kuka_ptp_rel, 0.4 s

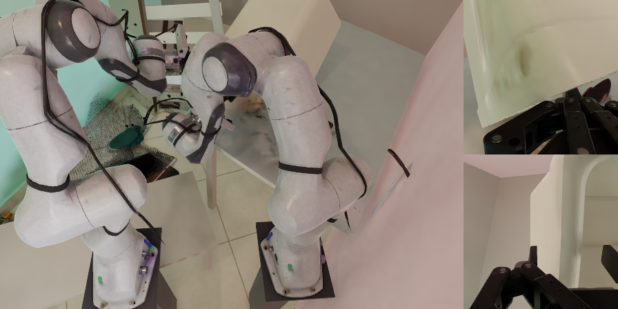R joints 28 43 18 -121 -98 44 70, 500 -124 261, 44 -69 57, 37 -44 -82, 71. L joints 24 31 -37 -117 -89 119 -37, 590 -81 234, 14 -98 -10, -99 -14 -1, 0. Camera -300 -9 916, 58 -7 -81, -7 -100 4

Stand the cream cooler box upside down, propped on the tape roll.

R: PTP_REL {A1 -1.23, A2 -4.78, A3 3.36, A4 -6.92, A5 9.79, A6 0.29, A7 4.71}
L: GRIP(0.0)
